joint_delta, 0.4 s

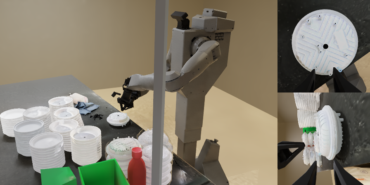R joints 7 -43 26 102 -118 -22 5, 493 -136 70, 62 76 -20, -13 -16 -98, 27. L joints 73 33 -98 -100 129 37 -57, 551 -9 121, 25 -12 -96, -44 -90 0, 28. Torso joints -88. Base. Camera 1035 1723 902, -31 -89 -34, -94 33 0

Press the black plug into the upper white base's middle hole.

done
